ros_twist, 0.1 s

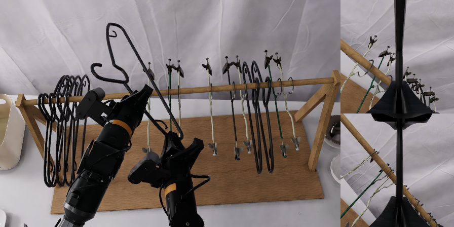R 377 83 419, 96 21 -16, 26 -61 75, 4. L 457 169 462, 92 -7 -39, 27 -62 74, 4. Camera 10 -1 1075, 55 12 -83, 10 -99 -8

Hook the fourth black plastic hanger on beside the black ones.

right_twist: {linear: {x: 0.000, y: 0.000, z: 0.000}, angular: {x: -0.01, y: 0.06, z: -0.01}}
right_gripper: {position: 0.026}
left_twist: {linear: {x: -0.001, y: -0.001, z: 0.004}, angular: {x: 0.00, y: 0.00, z: 0.00}}
left_gripper: {position: 0.000}
